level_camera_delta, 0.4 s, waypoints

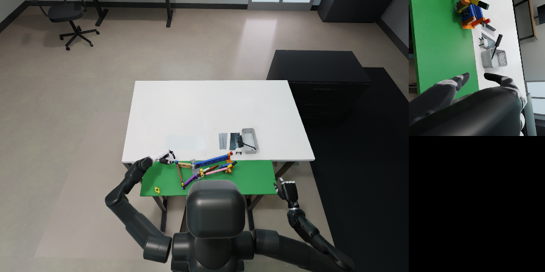R 398 1077 421, -43 52 74, 12 -78 61, 22, tips 2 92 166, 2 133 185, -10 96 122, -27 101 119, -48 106 117. L -183 1154 589, 71 69 -16, 21 0 98, 20, tips -4 104 163, -3 145 171, 7 110 114, 24 113 115, 42 111 114. Camera 1249, 1 83 56, 100 -1 0

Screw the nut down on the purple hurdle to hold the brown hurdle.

R500500500500500500504t500500500i500500500 L456517439524527540506t500500500i500500500
